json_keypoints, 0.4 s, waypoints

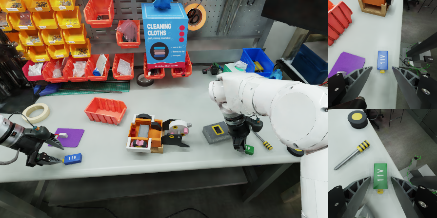R 452 -345 23, -23 -41 -88, -87 49 0, 48. L 476 364 55, 4 -47 -88, -100 -10 1, 47. Camera 96 17 658, 68 -8 -73, -12 -99 0
{"right": {"points": [479.5, -296.6, 128.7, 481.4, -362.0, 22.6, 422.4, -328.8, 22.7]}, "left": {"points": [471.2, 420.4, 160.9, 442.5, 360.7, 55.4, 509.5, 367.4, 54.8]}}

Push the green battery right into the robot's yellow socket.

{"right": {"points": [479.8, -298.0, 129.0, 463.1, -353.7, 23.3, 441.0, -341.3, 23.3]}, "left": {"points": [471.2, 420.4, 160.9, 442.4, 360.8, 55.3, 509.8, 367.5, 54.7]}}
